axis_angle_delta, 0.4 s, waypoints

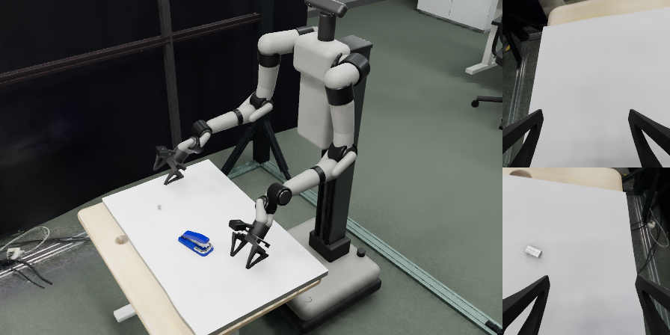R 583 -285 88, 72 -13 -68, 0 -98 19, 89. L 584 280 86, 73 14 -67, 0 -98 -20, 89. Base. Camera 1238 1273 1255, -47 -68 -56, -82 57 0

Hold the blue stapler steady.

left position: 0.0 0.0 0.0
base: 2.0 -0.4 2.0
